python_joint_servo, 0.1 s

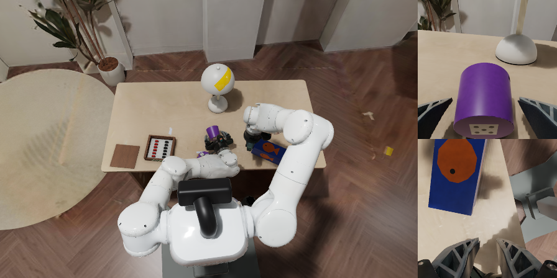R joints 38 -66 -75 -96 -98 -27 -34, 418 -232 135, 0 0 -100, -95 33 0, 26. L joints 33 -101 23 -51 -98 -28 74, 539 -70 35, 89 20 -40, 23 -97 1, 78. Camera -133 0 1251, 47 -3 -88, -6 -100 0
right.servo_j([0.665, -1.148, -1.316, -1.674, -1.704, -0.473, -0.593])
right.gripper.move(0.026)
left.servo_j([0.574, -1.767, 0.405, -0.898, -1.707, -0.494, 1.296])
left.gripper.move(0.078)

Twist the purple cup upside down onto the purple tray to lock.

left.servo_j([0.584, -1.773, 0.403, -0.875, -1.710, -0.494, 1.281])
